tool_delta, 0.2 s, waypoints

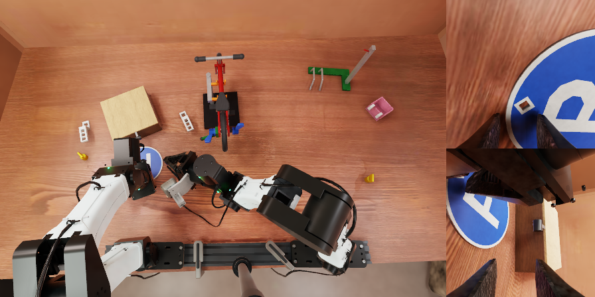R -173 710 194, -86 33 38, -18 -90 40, 30. L -255 770 156, -7 98 19, -33 -20 92, 29. Camera 786, -2 95 32, 100 2 0

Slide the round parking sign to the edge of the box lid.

R500500500500500500499 L499518500497499500501
